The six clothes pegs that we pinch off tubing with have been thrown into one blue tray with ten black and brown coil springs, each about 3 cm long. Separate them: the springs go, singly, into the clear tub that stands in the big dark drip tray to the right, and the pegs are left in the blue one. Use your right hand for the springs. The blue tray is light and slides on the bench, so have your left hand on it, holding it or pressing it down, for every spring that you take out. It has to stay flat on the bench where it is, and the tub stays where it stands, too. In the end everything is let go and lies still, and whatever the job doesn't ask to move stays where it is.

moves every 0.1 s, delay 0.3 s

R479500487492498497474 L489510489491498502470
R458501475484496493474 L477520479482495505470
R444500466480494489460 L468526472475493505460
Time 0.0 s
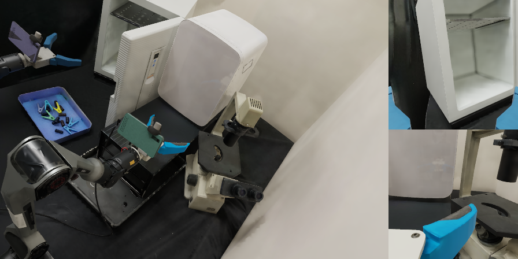C542 R540670422557505582582495444151 L427671501564491577577512437152

R438498464480492486472 L465528469472493503468
R439499463481490485460 L465529468471494501460
R440500462483489484472 L466530468471494500466
R438503466484487484460 L468530469471494499460
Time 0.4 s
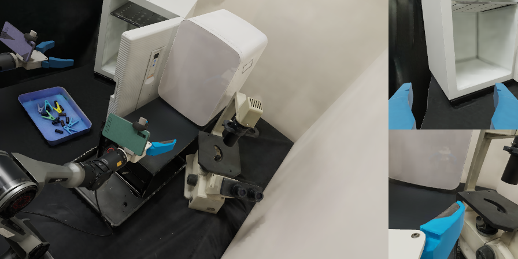C542 R524670412553516583584477451100 L419678493559512580580502441096

R436506470485484482472 L469529470471494498465
R437511480484481483463 L473526472471494497460
R440514487484480485475 L477523474472494496464
R446517497483479486489 L482523476472494496480
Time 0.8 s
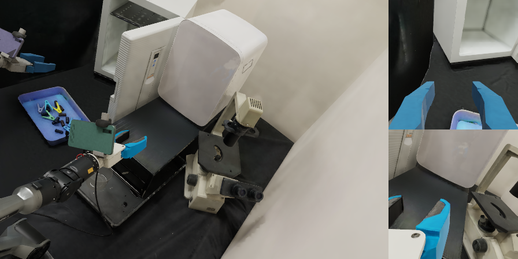C542 R503670401543523587585456470046 L408689482553539575584485448036

R452517502482480487500 L486523477471494495500
R458514509481480488500 L490522480471495495500
R462510513481481489500 L494524482471495495500
R466511516481481489500 L496525483471496495500
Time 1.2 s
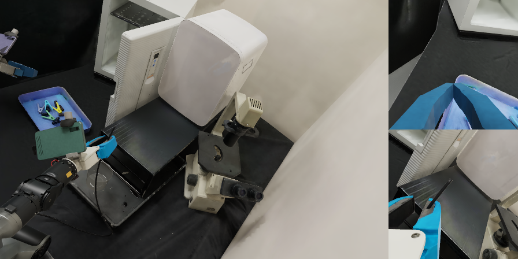C542 R484678398525537590582442501022 L400697475550560563587469461000

R468516517480482490500 L497525484471497495500
R468518518479481491500 L499519488471497494500
R468518518479481491500 L502514491471497493500
R468519520479481490500 L503510493471497491500
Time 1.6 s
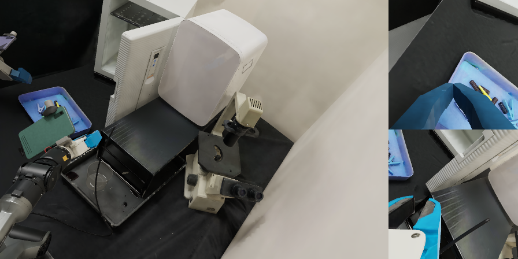C542 R471682403511554584571437531022 L397706470549575544587456479000

R470521520479482490500 L504508494471497490500
R475523522479482490500 L504504494480498492500
R479525524479482489500 L504500495489499495500
R482528526478481489500 L504497496496500497500
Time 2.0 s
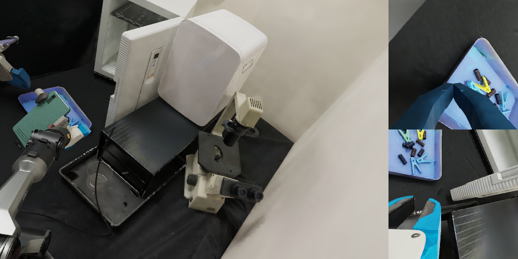C542 R460690409501573568557444560022 L397711469553582521584446498000

R482530528478482490500 L504496497498500497500
R483533530478481491500 L504496498498499498500
R484534531479481491500 L503496498498499498500
R484526527481478492500 L502497498
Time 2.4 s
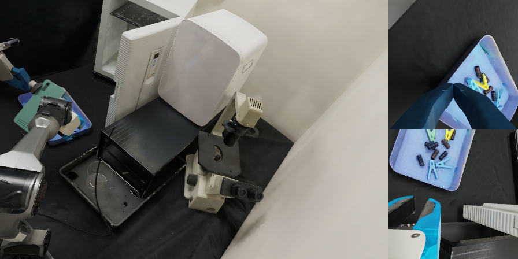C542 R454700418498588548537456582022 L397712468555582515583444503000

R484517523483476492500 L502498498
R489507512489483495500
R494501502494491498500
R498499497497496499500
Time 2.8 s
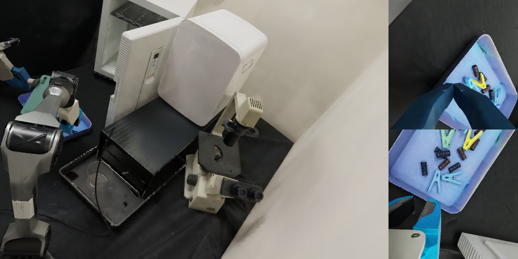C542 R449710429498597526513474596022 L398711468556581514582443503000

R499497498
R499497499
R499497499
R499498499
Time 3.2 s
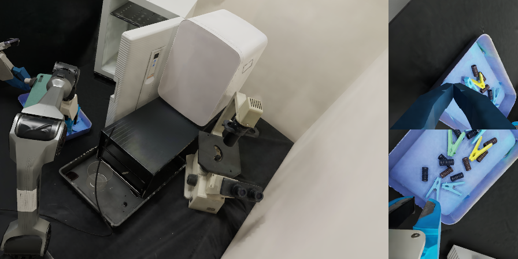C542 R448711430498598521506479598022 L398711468556581514582443504000

hold
hold
hold
hold
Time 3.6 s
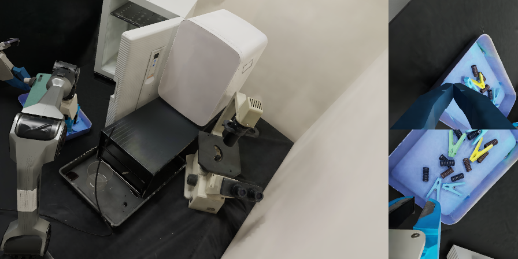C542 R448711430498598521505479598022 L398711468556581514582443504000

L500501497
L499503495
L499509495
L499513496
L499514498
L499515502
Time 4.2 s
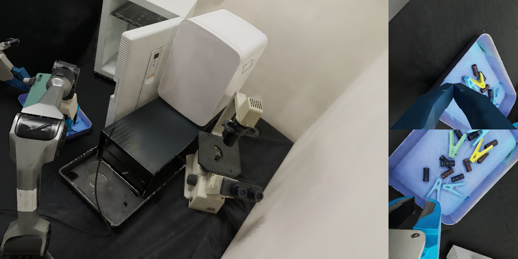C542 R447711430498598521505479598022 L398712466556582513582443505000

L499513503
L499512503
L499508502
L499506501
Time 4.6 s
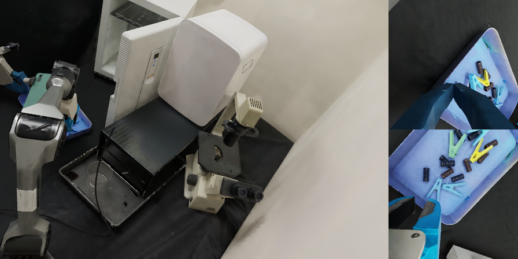C542 R447711430498598521505479598022 L398716465557581513581442505000

L498505501
L498505500
L498505500
L498505500
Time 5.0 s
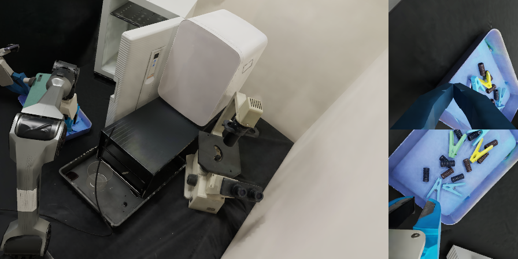C542 R447711430498598521505479598022 L398717466557581513581442505000

L498504500
L498504500
L498504500
L498504500
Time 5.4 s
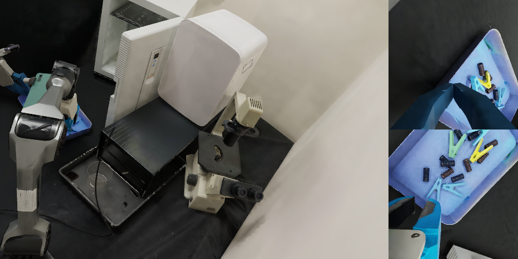C542 R447711430498598521505479598022 L399717466557581514581442504000

R485508505500503501500 L498503500
R469516509499505501500 L497503500
R469521509500505501500 L497503500
R477520509501503501500 L497503500
R490515507 L498503500
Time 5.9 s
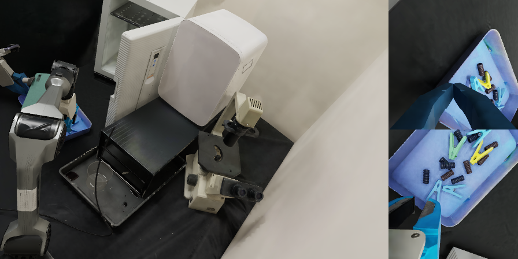C542 R443713430498598519506481598022 L399717466558581514581441504000

R500514504 L498503500
R502515501 L498503500
R502515500 L498503500
R502516500 L498503500
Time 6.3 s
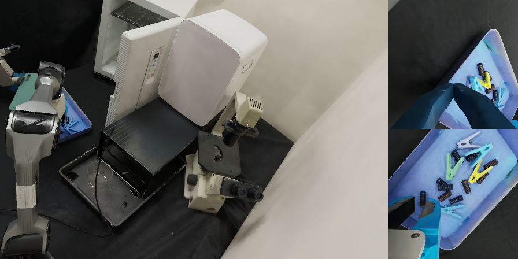C542 R436717433497598521507480598022 L399717466558581514581441504000

R503517500 L497503500
R503518499 L497503500
R503520497 L498503500
R502515498 L498503500
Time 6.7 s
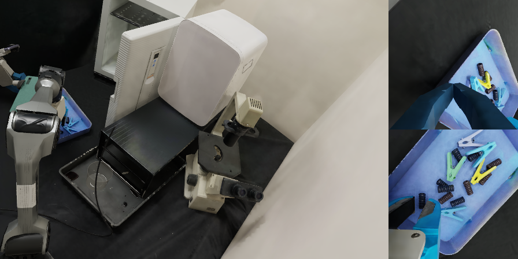C542 R437721433497598520507480598022 L399717466558581514581441504000

R502509499 L498503500
R502507499 L497503500
R503507498 L497503500
R503506498499501500479 L498503500
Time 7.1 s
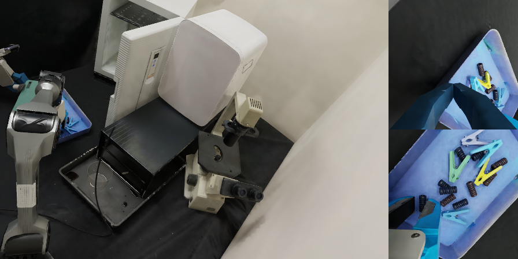C542 R437724433497598521508479598022 L399717466558581514581441504000

R502507498499501500479 L498503500
R502505498499501500491 L498503500
R502504498499501500491 L497503500
R502504498499501500491 L497503500
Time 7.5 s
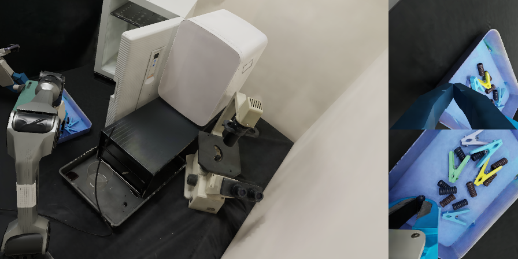C542 R437725433497598521508479598010 L399717466558581514581441504000

R502491499499499499491 L498503500
R501478499499498499491 L498503500
R506467497499497499491 L498503500
R510456498501497499491 L497503500
R523452495502497499491 L497503500
R532449492503498500491 L498503500
R525461494 L498503500
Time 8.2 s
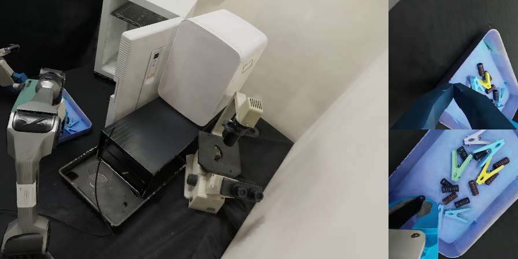C542 R438721431498598518506483598010 L399717466558581514581441504000

R512474498 L498503500
R501483500 L497503500
R497486501 L497503500
R495486501 L498503500
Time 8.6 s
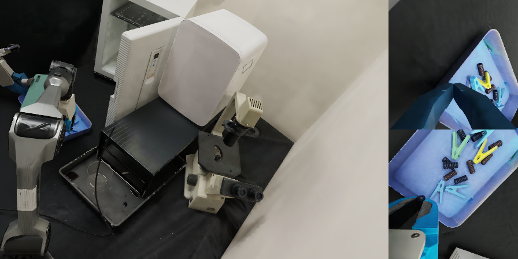C542 R448711429500598519505481598010 L399717466558581514581441504000

R496486501 L498503500
R497487502 L498503500
R497490502 L497503500
R498495502 L497503500
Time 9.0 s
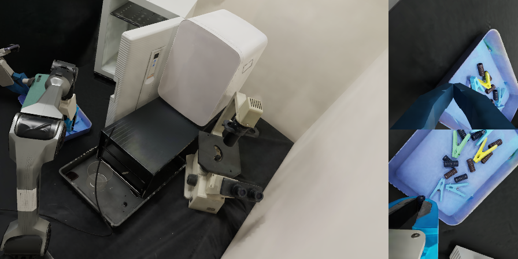C542 R447710428499598519505481598010 L399717466558581514581441504000

L498503500
L498503500
L498503500
L497503500
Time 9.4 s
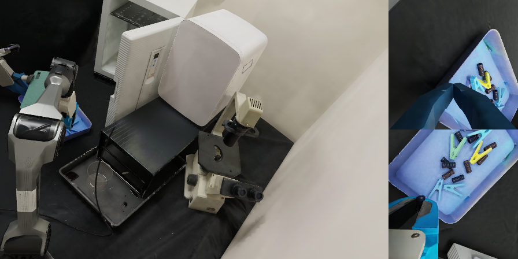C542 R447708429498598520505480598010 L399717466558581514581441504000

R507497489500512502491 L497503500
R514493477501524505491 L498503500
R520491468501534507491 L498503500
R524491468502537507491 L498503500
R527492469502538506491 L498503500
R528493469502538506491 L497503500
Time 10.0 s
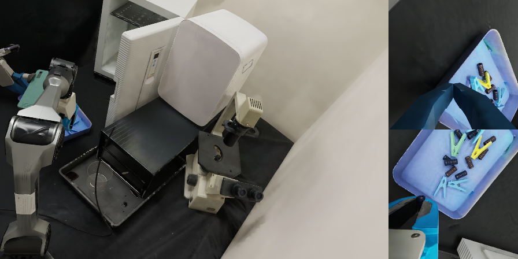C542 R448705423497598521523480595010 L399717466558581514581441504000

R528494470502539506491 L497503500
R529495470502539507491 L498503500
R530497471502538507491 L498503500
R531498472502538507491 L498503500
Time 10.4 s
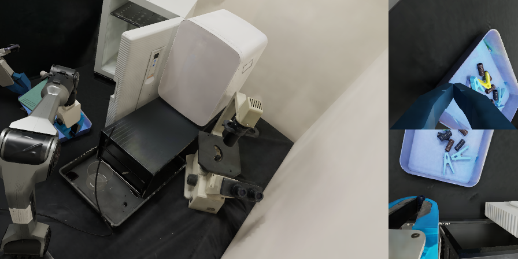C542 R455701412500597523562482577010 L399717466558581514581441504000

R532500473502538506491 L497503500
R533501473502538506491 L497503500
R534503473501538506491 L498503500
R535504474501538507491 L498503500
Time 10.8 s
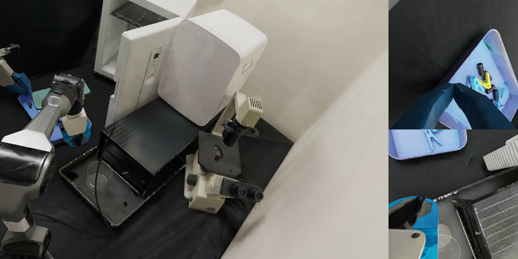C542 R464698403502597525589487544010 L399717466558581514581441504000

R535506474501538507491 L498503500
R536507473501538507491 L498503500
R536509473501538507491 L498503500
R537509473501538507491 L497503500
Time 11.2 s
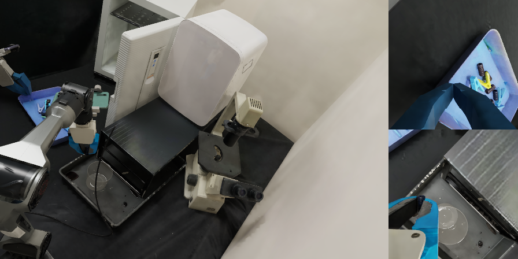C542 R474698395505596526600494503010 L399717466558581514581441504000

R525508481500525505491 L497503500
R513506490500513502491 L497503500
R504505495499505501491 L498503500
R501505496499503501491 L498503500
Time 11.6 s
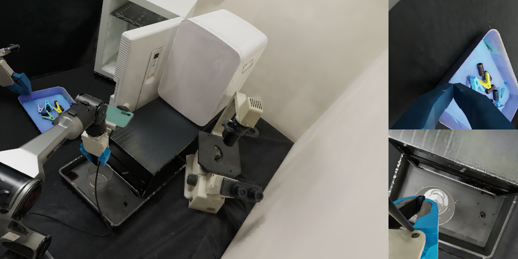C542 R485699388508597525593501464010 L399717466558581514581441504000

R501505496 L498503500
R502505496 L497503500
R501504497 L497503500
R501503498 L498503500
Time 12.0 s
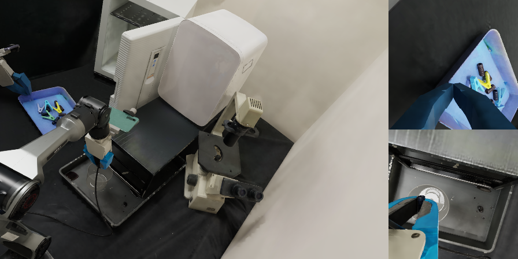C542 R486699387508597524592502462010 L399717466558581514581441504000

L498503500
L498503500
L498503500
L497503500
